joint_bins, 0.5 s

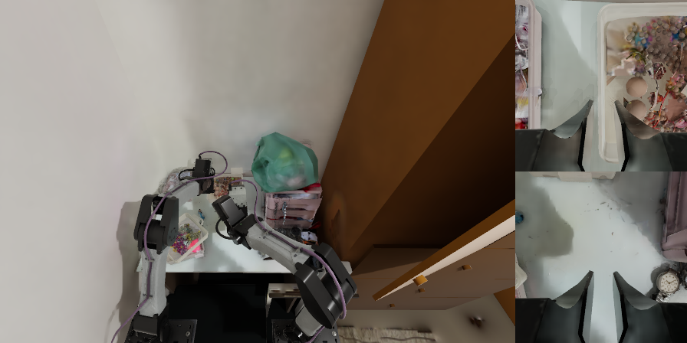R joints 44 91 63 -19 29 26, 341 1 137, 77 7 -63, 9 -100 0, 20. L joints -9 130 97 -14 -9 -9, 563 161 40, 69 4 -72, 6 -100 0, 21. Camera -99 -61 866, 69 -1 -73, 0 -100 2

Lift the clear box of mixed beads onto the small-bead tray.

128 128 128 128 128 128 59 128 128 128 128 128 128 60
